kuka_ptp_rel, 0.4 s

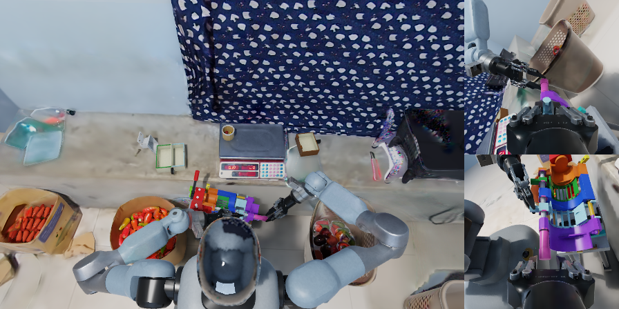R joints 18 29 -74 89 51 -20 -66, 349 -161 57, -32 64 -70, 89 -5 -45, 39. L joints 46 -36 18 -115 24 -20 21, 335 -36 88, 22 -90 -37, -51 21 -83, 18. Camera -88 -12 1334, 52 2 -85, 4 -100 0

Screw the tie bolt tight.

R: PTP_REL {A1 -0.06, A2 -10.84, A3 0.97, A4 15.47, A5 -5.79, A6 2.18, A7 16.13}
R: GRIP(39.7)
L: GRIP(17.7)
